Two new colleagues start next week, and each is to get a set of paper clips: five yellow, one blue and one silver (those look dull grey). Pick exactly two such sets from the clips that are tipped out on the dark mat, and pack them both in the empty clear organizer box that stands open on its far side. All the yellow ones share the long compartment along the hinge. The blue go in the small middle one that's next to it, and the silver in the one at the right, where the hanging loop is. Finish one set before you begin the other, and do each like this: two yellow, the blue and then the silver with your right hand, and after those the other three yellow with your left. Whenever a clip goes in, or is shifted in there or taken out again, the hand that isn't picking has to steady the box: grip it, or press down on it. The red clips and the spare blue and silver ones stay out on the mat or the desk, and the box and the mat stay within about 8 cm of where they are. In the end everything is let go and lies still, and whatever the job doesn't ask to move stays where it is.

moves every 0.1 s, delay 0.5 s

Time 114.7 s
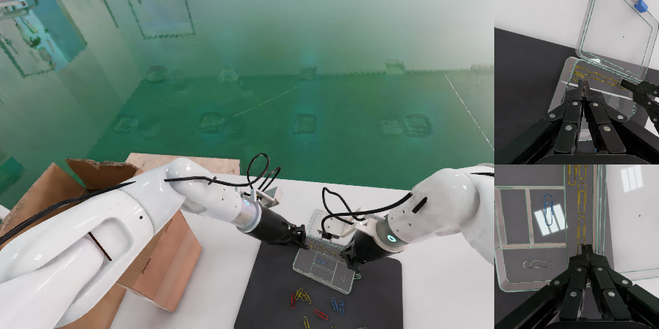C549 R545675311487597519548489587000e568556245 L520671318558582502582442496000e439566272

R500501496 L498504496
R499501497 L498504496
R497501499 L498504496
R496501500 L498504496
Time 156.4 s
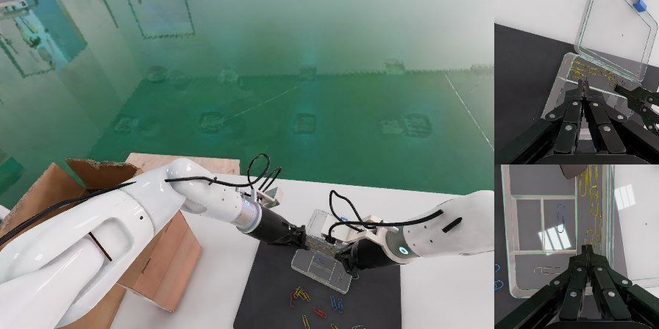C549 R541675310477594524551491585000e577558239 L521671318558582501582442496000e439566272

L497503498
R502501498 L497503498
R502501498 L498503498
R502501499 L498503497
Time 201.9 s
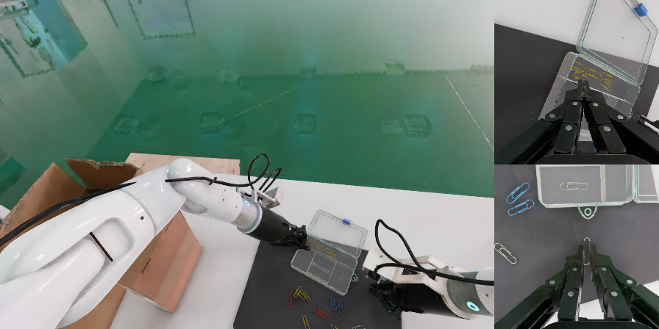C549 R557673290478594526559491580007e599556219 L521671317558581501581442496000e439566272

R499501498 L496504498
R499501498 L496504498
R500501499 L496504498
L496504498
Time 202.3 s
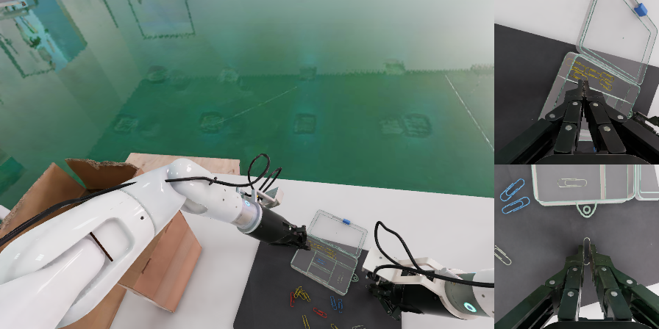C549 R557675290479594526559491580007e598557219 L521671317558581501581442496000e439566272

L496504498
L496504498
L496504498
R500500500500500500514 L496504498
R500501500500500501509 L496504498
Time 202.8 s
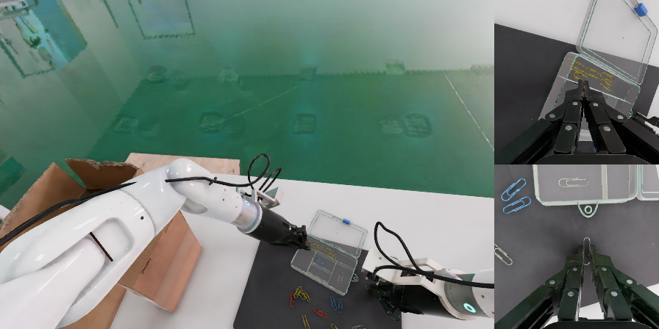C549 R557675290479594526559491580007e598557219 L521671317558581501581442496000e439566272

R500501500500500501506 L496504498
L496504498
L496504498
L496504498
L496504498
L496504498
L496504498
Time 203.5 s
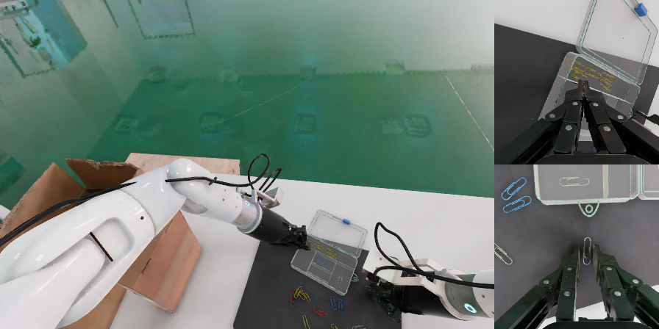C549 R557676289478594526559492581015e598557219 L521671317558581501581442496000e439566272

L496504498
L496504498
L496504498
R500487500 L496504498
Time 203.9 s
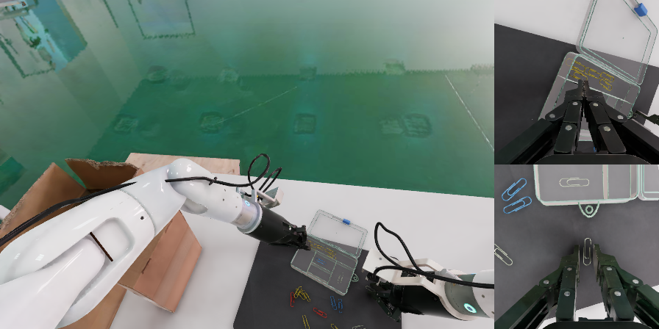C549 R557676290478594526559492581015e598557219 L521671317558581501581442496000e439566272

R500475500 L496504498
R492477495497502498512 L496504498
R484486488494504496512 L496504498
R465495475488506493500 L496504498
R454498468484510491494 L496504498
R449501467486508489492 L496504498
R455503469488508489494 L496504498
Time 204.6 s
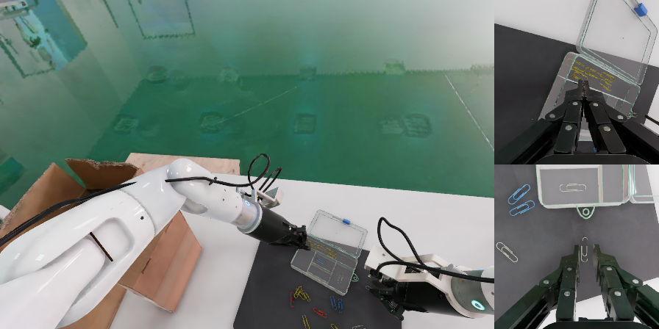C549 R556670289478594526560492579016e599554221 L521671317558581501581442496000e439566272

R468504478492505492500 L496504498
R480504487495503494500 L496504498
R494503494497501496500 L496504498
R497501497 L496504498
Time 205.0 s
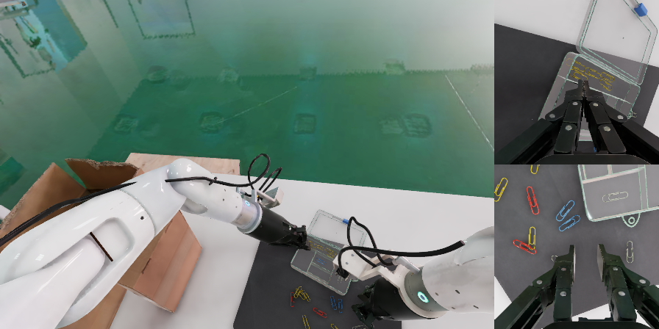C549 R542668280489599511571500570022e588552233 L521671317558581501581442496000e439566272

R503500499 L496504498
L496504498
L496504498
L496504498
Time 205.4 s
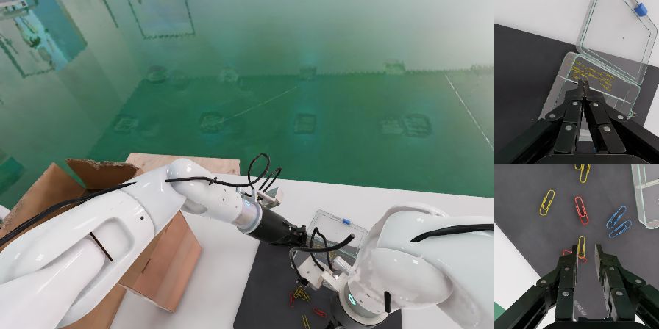C549 R529669272499600500577500564019e571553245 L521671317558581501581442496000e439566272

L496504498
L496504498
L496504498
L496504498
R500507500 L496504498
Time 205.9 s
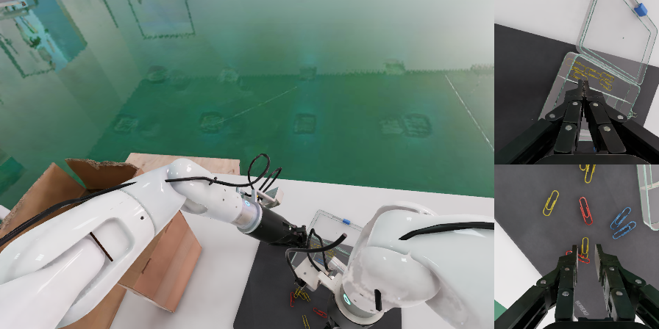C549 R529669272500600500577500564019e570553245 L521671317558581501581442496000e439566272

R500513500 L496504498
R499516499 L496504498
R498515500 L496504498
R498512501 L496504498
R499509501 L496504498
R499505501501501501491 L496504498
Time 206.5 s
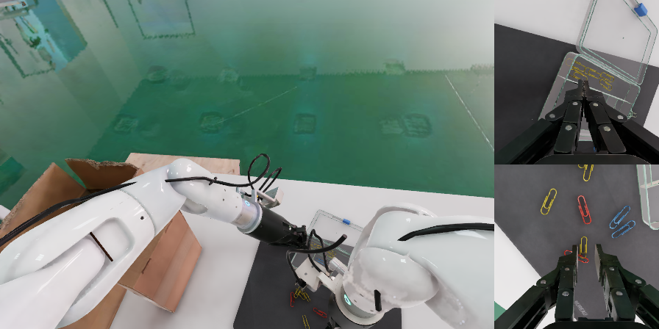C549 R530671272501600499576500564019e569554245 L521671317558581501581442496000e439566272

R499502500501501501491 L496504498
R498502499500500500484 L496504498
R497502498499500500489 L496504498
R497502498500500501494 L496504498
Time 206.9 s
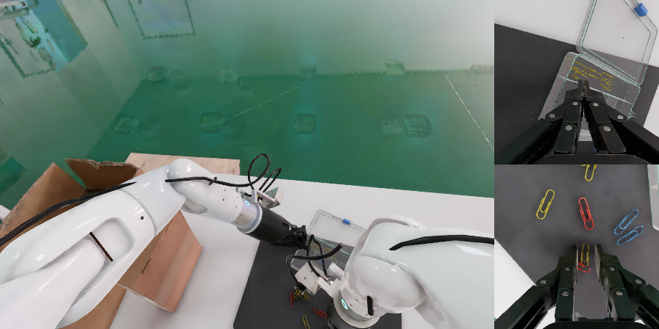C549 R530676272501600499576500564019e568557244 L521671317558581501581442496000e439566272

R497502498500500501494 L496504498
R498502498500500500494 L496504498
R499502498 L496504498
R499502498 L496504498
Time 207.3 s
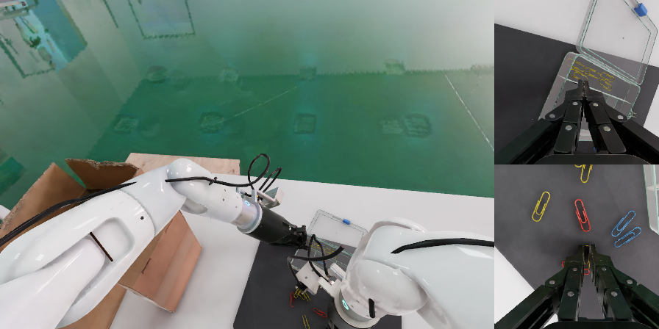C549 R530676272501600500577499564007e569557244 L521671317558581501581442496000e439566272

R499502498 L496504498
R499502498 L496504498
R499502498 L496504498
R499500499 L496504498
